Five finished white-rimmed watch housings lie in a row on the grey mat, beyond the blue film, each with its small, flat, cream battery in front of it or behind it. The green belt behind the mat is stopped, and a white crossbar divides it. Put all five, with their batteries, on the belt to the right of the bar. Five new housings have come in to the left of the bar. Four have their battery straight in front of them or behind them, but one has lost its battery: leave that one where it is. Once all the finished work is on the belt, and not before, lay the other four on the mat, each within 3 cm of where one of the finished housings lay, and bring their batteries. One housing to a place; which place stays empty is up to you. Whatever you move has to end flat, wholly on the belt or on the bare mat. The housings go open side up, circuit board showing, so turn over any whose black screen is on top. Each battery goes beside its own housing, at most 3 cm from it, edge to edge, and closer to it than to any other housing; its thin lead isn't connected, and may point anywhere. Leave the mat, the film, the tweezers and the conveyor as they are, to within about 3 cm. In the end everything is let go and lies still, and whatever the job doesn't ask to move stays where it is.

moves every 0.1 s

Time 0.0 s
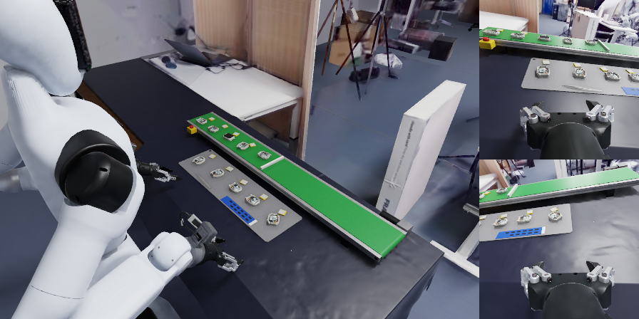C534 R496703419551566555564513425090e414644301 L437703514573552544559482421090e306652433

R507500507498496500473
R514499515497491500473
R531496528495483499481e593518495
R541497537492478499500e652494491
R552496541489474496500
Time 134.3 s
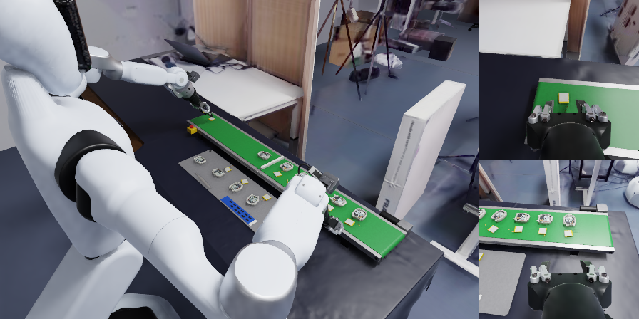C534 R568681426543579544571500430065e503598311 L461691620541581542572499431047e365597535

L509518511
L506517512
L501511508500499501489e517500499
L498507503500499502489e509495500
L496501503501500502466
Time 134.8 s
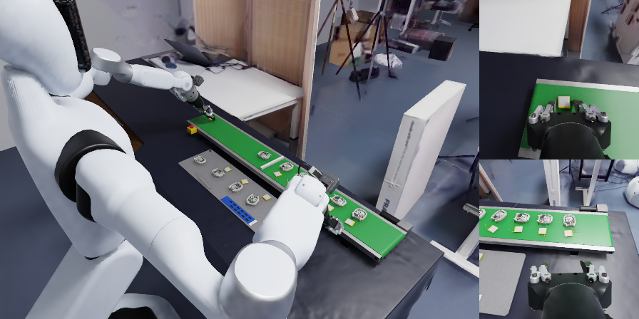C534 R568681426543579544571500430065e503598311 L464697623540582542573500431033e373599535

L499500501500500500472
L499501500500500500482
L498501501500500500487
L498501501500500500487
L498501501500500500487
L498494500
L499487500
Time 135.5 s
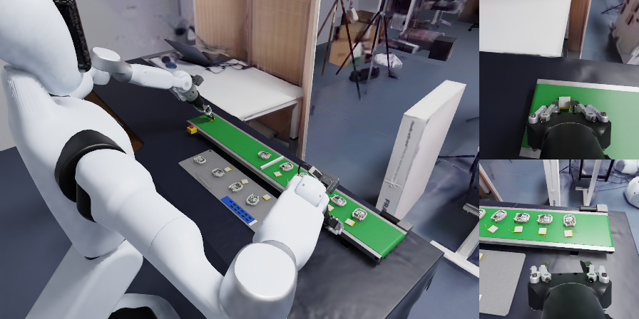C534 R568681426543579544571500430065e503598311 L463696623540582541573500431024e372598535

L501481500
L502480500
L502487500e500489500
L502494500e502492500
hold
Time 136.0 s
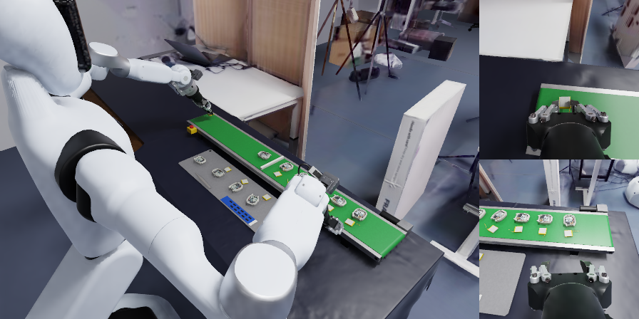C534 R568681426543579544571500430065e503598311 L462690623539582542573500431024e371594535

L503499498
L504498499
L504498498
L502499499
hold
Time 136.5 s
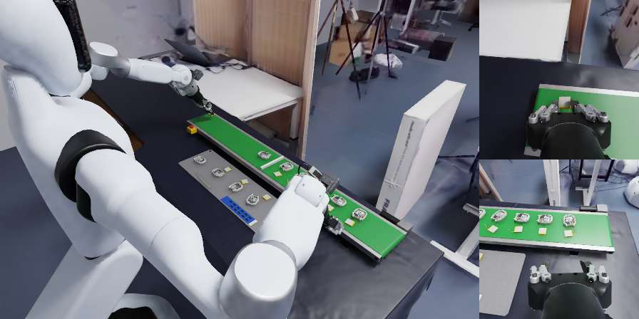C534 R568681426543579544571500430065e503598311 L463690623540582542572500431024e371594535

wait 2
L500499490500499500490
L501499480500497500490
L504499459500496500490
L506498443500494500490
L508498431499494499490
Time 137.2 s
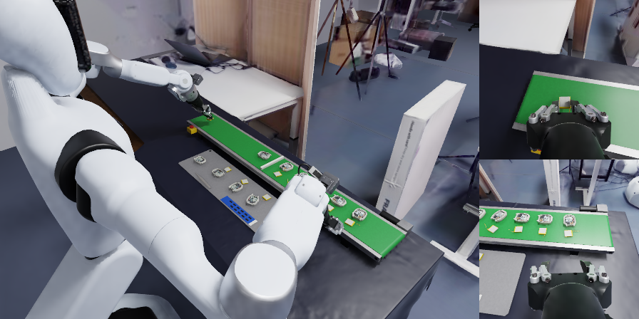C534 R568681426543579544571500430065e503598311 L463689607534582547579501439024e364593535

L508497429499495499490
L507498429499494500490
L507499429499494500490
L507504429499494499490
L506511429499494500490
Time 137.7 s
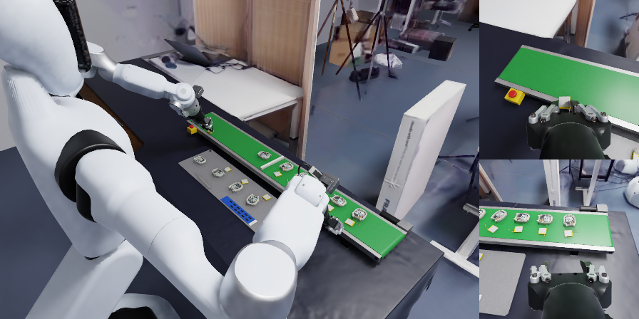C534 R568681426543579544571500430065e503598311 L465689574528581551588500452024e362594535

L505526435499495501490e518521501
L505536442499496500490e522528500
L501542462
L501539479
L499528495
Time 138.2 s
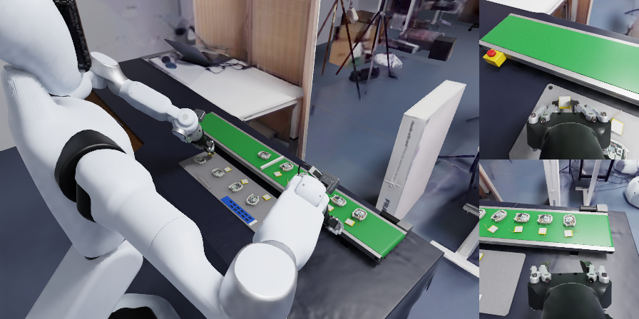C534 R568681426543579544571500430065e503598311 L467705555525582552590500456024e370603535

L498520498
L499509501500499500519
L499505500500499500519
L500502500500500500515
hold
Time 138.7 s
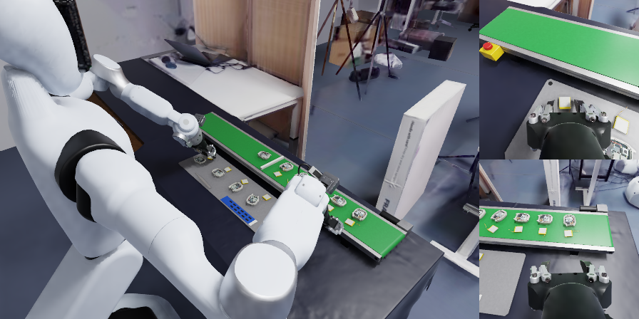C534 R568681426543579544571500430065e503598311 L467709555525582552590500457041e371605535

hold
hold
L500492499
L500483499
L497466493
L494455487
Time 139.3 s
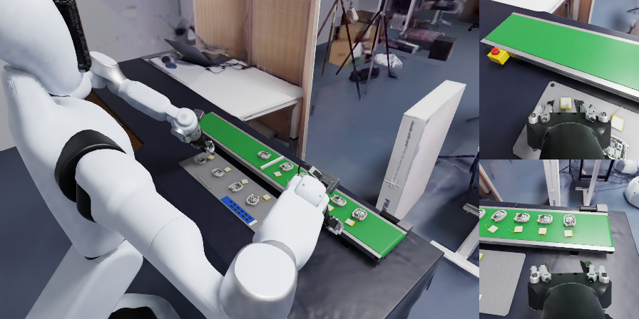C534 R568681426543579544571500430065e503598311 L465701553524582552590501457042e369602535

L492454476500500499529
L488459469500500499529
L489472471500501500520
L493480479
L496490490
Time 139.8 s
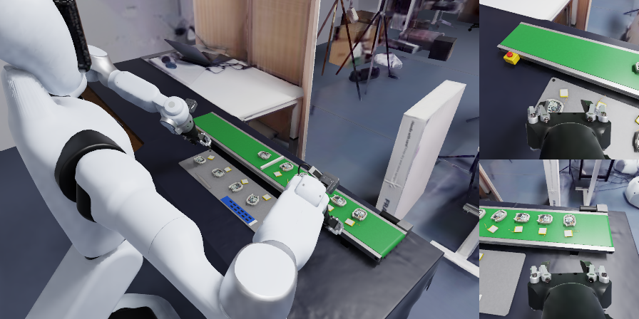C534 R568681426543579544571500430065e503598311 L461686541524582552590501457070e364596535

L499495498
L499498501
hold
hold
hold
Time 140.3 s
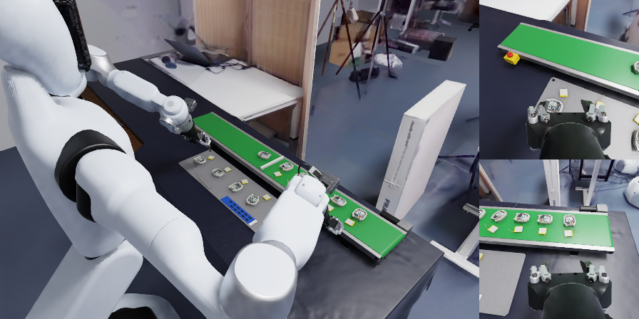C534 R568681426543579544571500430065e503598311 L460686541524582552590501457070e364596535

hold
hold
hold
hold
hold
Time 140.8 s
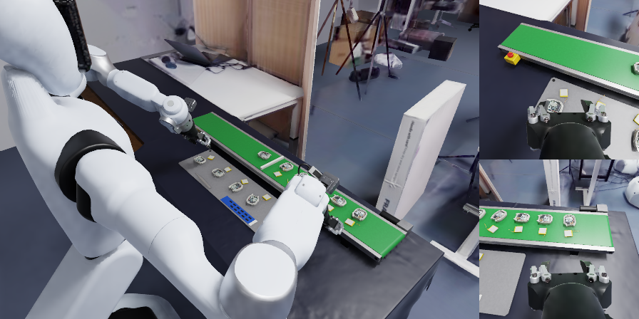C534 R568681426543579544571500430065e503598311 L460685541524582552590501457070e364596535

hold
hold
hold
hold
hold
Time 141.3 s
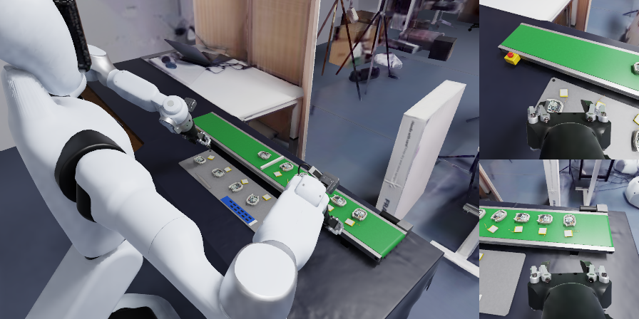C534 R568681426543579544571500430065e503598311 L460685541524582552590501457070e364596535

done
